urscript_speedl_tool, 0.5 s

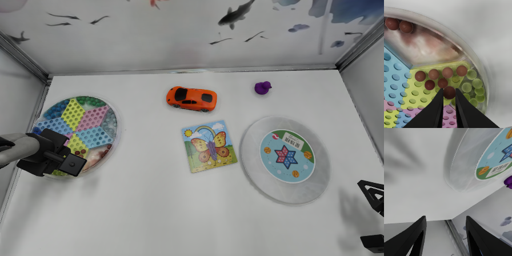R 455 466 33, -8 72 69, -80 -46 38, 44. L -345 496 113, 0 100 1, -37 1 -93, 13. Camera 551, 1 92 39, 100 -1 0

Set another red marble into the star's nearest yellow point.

speedl(in_tool([0.000, 0.000, 0.000, 0.00, 0.00, 0.00]), a=5) # right
rq_move(127) # right
speedl(in_tool([-0.009, 0.006, 0.004, 0.00, 0.00, -0.11]), a=5) # left
rq_move(230) # left
